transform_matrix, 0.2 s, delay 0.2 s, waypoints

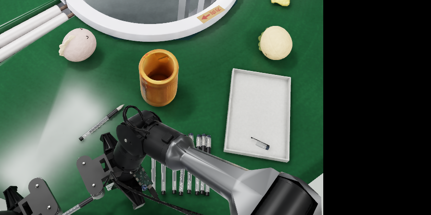R 223 77 70, -14 28 -95, -88 -47 -1, 12. L 140 205 73, 23 -32 -92, 82 57 1, 5. Camera 7 -9 850, 45 -1 -89, 0 -100 2
right matrix: 0.446 -0.884 -0.142 0.223 -0.838 -0.468 0.281 0.077 -0.314 -0.007 -0.949 0.070; gripper: 0.012
left matrix: -0.522 0.822 0.229 0.140 0.757 0.570 -0.319 0.205 -0.392 0.007 -0.920 0.073; gripper: 0.005

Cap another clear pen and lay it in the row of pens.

right matrix: 0.443 -0.885 -0.142 0.221 -0.839 -0.465 0.282 0.079 -0.315 -0.006 -0.949 0.070; gripper: 0.000
left matrix: -0.526 0.823 0.214 0.140 0.761 0.568 -0.314 0.203 -0.380 -0.002 -0.925 0.071; gripper: 0.000
